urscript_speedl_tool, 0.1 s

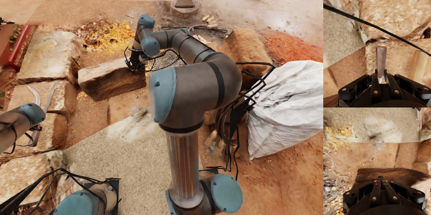R -146 655 584, -32 94 -15, -86 -35 -38, 1. L -606 687 215, 0 99 14, -100 1 -9, 22. Camera 831, 4 89 46, 100 -5 0

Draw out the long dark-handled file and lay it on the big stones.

speedl(in_tool([0.005, -0.001, 0.004, 0.00, 0.00, 0.00]), a=5) # right
rq_move(254) # right
speedl(in_tool([-0.002, 0.002, 0.011, 0.00, 0.00, 0.00]), a=5) # left
rq_move(255) # left
